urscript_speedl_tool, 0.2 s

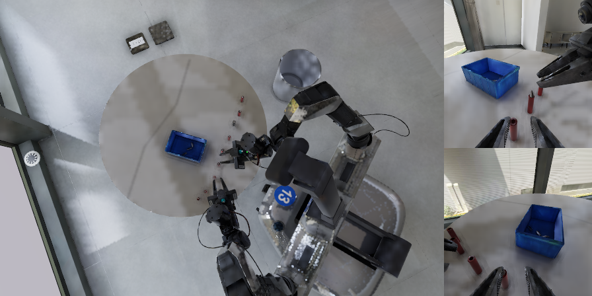R 6 1000 152, -81 58 -8, -9 0 100, 25. L -12 1003 61, -22 51 83, 96 -1 27, 23. Camera 1508, 0 98 19, 100 0 0

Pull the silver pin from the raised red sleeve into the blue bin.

speedl(in_tool([-0.042, -0.028, -0.027, 0.00, 0.00, 0.00]), a=5) # right
rq_move(184) # right
speedl(in_tool([0.093, -0.012, 0.000, -0.31, 0.24, 0.16]), a=5) # left
rq_move(197) # left
